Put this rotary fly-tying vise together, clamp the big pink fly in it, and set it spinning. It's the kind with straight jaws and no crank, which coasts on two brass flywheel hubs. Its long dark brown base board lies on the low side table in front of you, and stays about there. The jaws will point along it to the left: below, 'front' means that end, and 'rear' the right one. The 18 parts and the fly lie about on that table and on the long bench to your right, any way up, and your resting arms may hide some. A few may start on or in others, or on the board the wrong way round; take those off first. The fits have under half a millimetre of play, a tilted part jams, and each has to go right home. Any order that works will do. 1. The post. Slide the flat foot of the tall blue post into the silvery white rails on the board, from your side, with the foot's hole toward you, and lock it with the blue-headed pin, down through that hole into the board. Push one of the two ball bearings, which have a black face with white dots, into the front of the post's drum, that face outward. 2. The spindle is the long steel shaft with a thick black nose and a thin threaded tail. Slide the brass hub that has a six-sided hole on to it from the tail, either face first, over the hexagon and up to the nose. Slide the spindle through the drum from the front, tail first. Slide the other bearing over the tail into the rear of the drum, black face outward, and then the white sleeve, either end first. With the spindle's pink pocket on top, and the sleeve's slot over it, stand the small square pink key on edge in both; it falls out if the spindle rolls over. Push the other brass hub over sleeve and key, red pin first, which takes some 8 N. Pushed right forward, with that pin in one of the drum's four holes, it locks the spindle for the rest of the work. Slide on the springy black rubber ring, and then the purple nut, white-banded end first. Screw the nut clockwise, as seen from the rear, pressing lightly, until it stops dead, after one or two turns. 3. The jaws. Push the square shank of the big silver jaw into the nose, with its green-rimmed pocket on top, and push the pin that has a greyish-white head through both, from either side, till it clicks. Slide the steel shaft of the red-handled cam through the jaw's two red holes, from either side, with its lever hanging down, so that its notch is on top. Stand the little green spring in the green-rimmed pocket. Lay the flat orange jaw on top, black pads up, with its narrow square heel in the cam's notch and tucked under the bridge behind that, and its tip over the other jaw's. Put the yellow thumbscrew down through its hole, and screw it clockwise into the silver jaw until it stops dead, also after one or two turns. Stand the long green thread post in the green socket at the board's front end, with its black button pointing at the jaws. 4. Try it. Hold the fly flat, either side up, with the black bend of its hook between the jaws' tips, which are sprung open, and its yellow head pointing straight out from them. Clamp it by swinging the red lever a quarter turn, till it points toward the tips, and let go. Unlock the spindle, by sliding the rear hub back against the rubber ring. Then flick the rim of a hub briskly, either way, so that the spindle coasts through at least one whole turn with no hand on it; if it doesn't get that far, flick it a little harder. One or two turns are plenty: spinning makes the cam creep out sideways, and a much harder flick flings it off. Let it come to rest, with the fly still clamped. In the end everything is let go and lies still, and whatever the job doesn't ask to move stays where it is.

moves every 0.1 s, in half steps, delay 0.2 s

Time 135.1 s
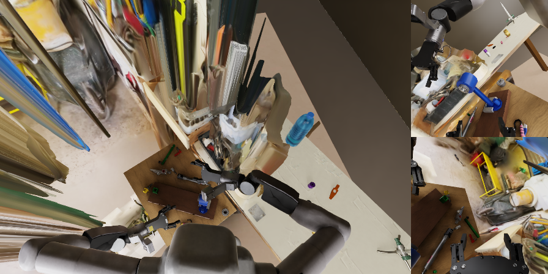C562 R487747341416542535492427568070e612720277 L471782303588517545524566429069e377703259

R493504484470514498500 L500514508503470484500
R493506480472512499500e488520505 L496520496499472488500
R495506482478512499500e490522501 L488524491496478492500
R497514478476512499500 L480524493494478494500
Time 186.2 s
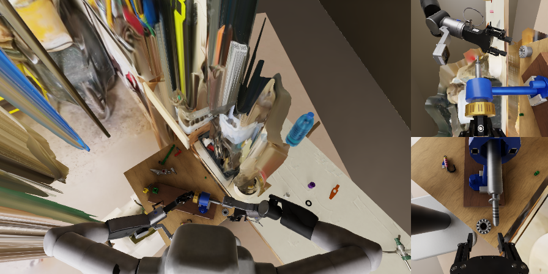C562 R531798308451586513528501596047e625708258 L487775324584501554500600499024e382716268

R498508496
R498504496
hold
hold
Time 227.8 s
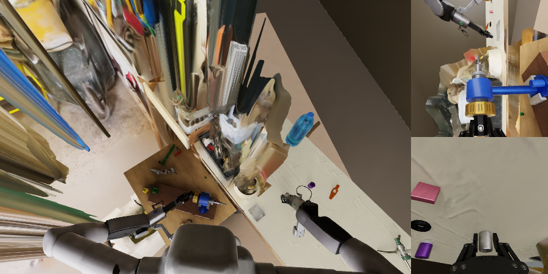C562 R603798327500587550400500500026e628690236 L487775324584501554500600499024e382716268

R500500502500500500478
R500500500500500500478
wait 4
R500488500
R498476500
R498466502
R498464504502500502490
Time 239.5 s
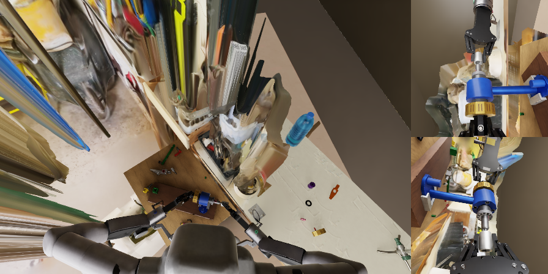C562 R521775313429487569495403476024e621727243 L487775324584501554500600499024e382716268

R494500502
R492500502
R492500502
R494498500
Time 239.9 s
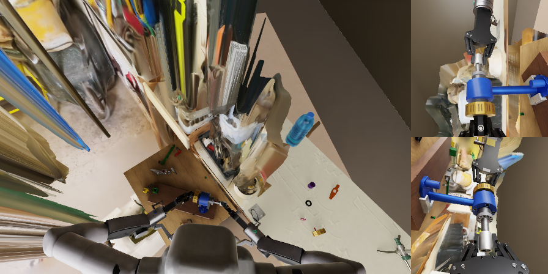C562 R520775313429487569495403476024e620728243 L487775324584501554500600499024e382716268

R494498500
R492500502
R492500502
hold
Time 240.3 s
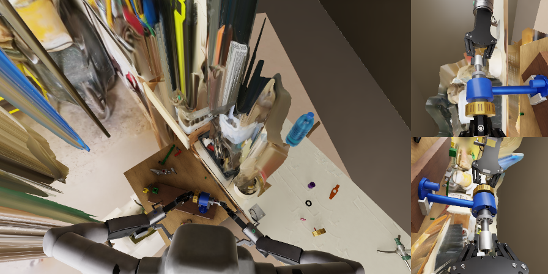C562 R518775313429487569495403476024e620729244 L487775324584501554500600499024e382716268

hold
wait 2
R496500502
R492500502
R490500503
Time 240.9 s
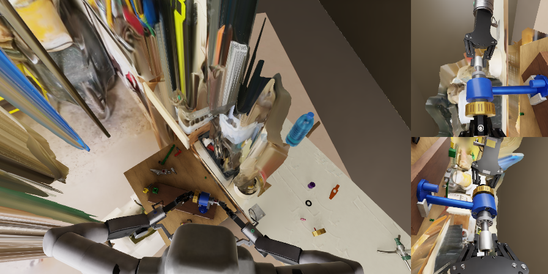C562 R517775314429487569495403476024e619730244 L487775324584501554500600499024e382716268

R490500503
R492500502
R492500502
R492500502
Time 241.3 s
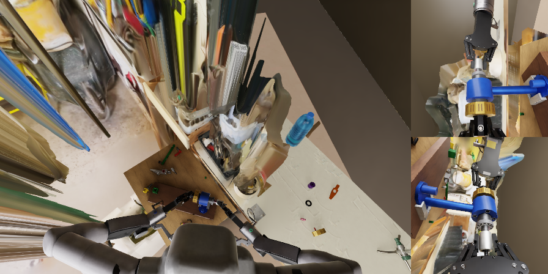C562 R515775314429487569495403476024e619731244 L487775324584501554500600499024e382716268

R492500502
R492500502
R492500502
R494500502
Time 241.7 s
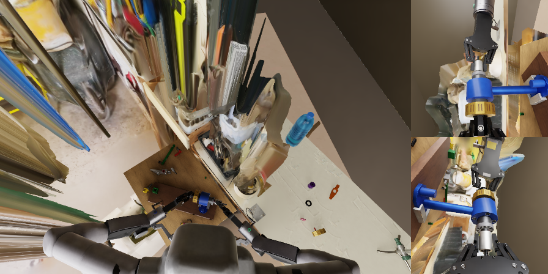C562 R514775315429487569495403476024e618732245 L487775324584501554500600499024e382716268

R494500502
R494500502
R492500502
R492500502
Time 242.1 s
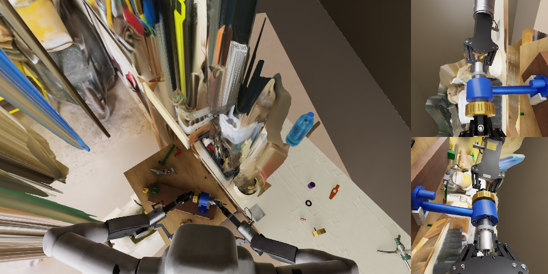C562 R512774315429487569495403476024e618733245 L487775324584501554500600499024e382716268

R496500502
hold
hold
hold
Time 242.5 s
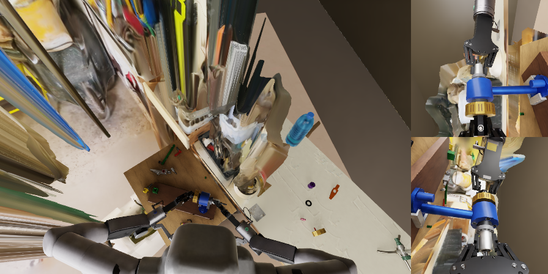C562 R511774315429487569495403476024e617734246 L487775324584501554500600499024e382716268

R496500502
R492500502
R492500502
R492500502
R492500502
R492500502
hold
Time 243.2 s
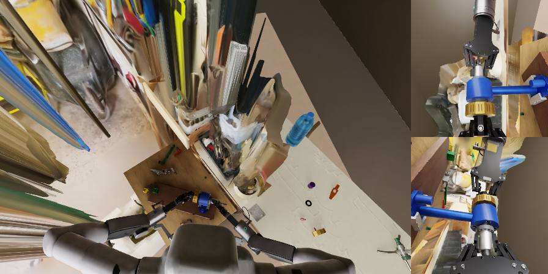C562 R510774316429487569495403476024e616735246 L487775324584501554500600499024e382716268

hold
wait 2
R500500500498502500519
R500500500498502500519
R500498500500500500516
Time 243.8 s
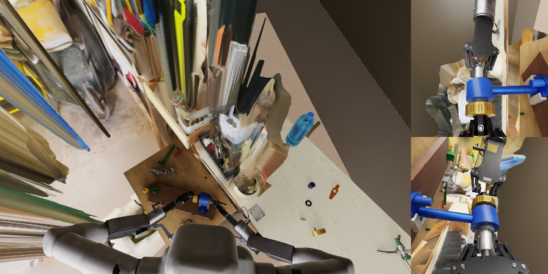C562 R509774316429487569495403476024e616735246 L487775324584501554500600499024e382716268

hold
hold
hold
hold
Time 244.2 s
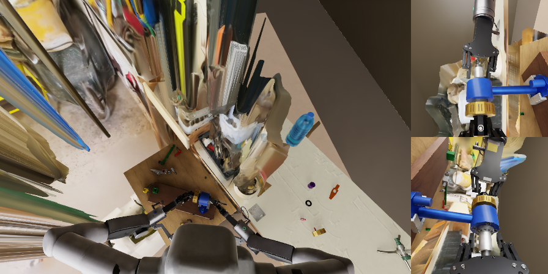C562 R509774316429487569495403476042e616735246 L487775324584501554500600499024e382716268

hold
R510502492
R519504483
R523508477
R523508477
R523508477
R513506485
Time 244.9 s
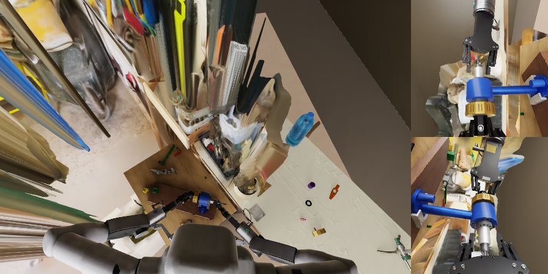C562 R512774313429486569495403476042e617733245 L487775324584501554500600499024e382716268

R518506491496504500500
R526502491496506500500
R529504489496506498500
R530504490494506498500
